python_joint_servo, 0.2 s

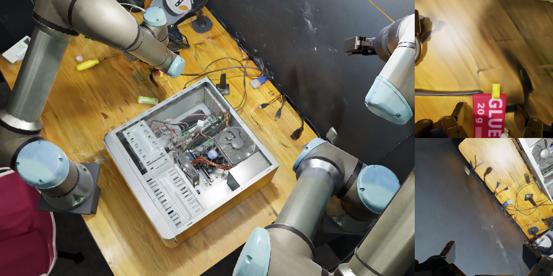R joints 60 -147 114 -84 -76 -26, 256 -349 623, 49 0 -87, 0 100 1, 88. L joints 59 -38 102 -155 -91 -34, 586 226 11, 0 0 -100, -5 100 0, 69. Camera -298 -14 1329, 40 2 -92, 7 -100 1
right.servo_j([1.052, -2.559, 1.990, -1.466, -1.333, -0.446])
right.gripper.move(0.088)
left.servo_j([1.021, -0.663, 1.781, -2.702, -1.580, -0.590])
left.gripper.move(0.069)

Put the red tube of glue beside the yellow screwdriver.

left.servo_j([1.022, -0.655, 1.780, -2.709, -1.580, -0.590])
left.gripper.move(0.032)
